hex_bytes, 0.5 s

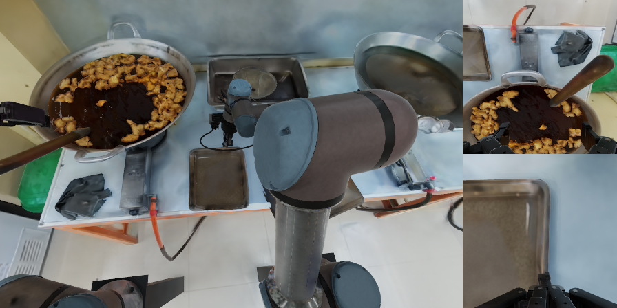R 10 800 482, -13 98 -12, -10 11 99, 0. L -399 353 249, -5 89 45, -99 0 -10, 88. Camera 856, 4 88 47, 100 -5 0

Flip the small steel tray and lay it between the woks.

86C7218A5800800800FFE800800800800800800000
